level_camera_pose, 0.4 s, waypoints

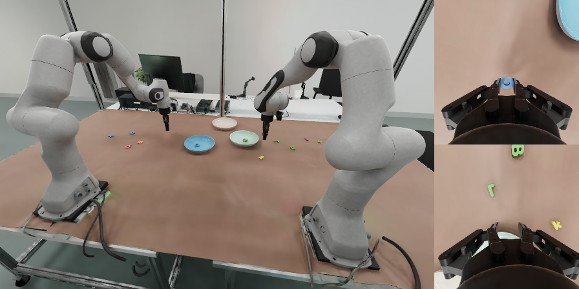R 311 557 1013, 1 100 -1, -18 0 -98, 49. L -351 562 1137, 0 100 -1, 25 -1 -97, 28. Camera 625, 0 53 85, 100 0 0
R578639503501600499482500402049 L412641534500600499525499403028

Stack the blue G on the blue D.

R603643495500600500489500401049 L444639508500600499525499403000
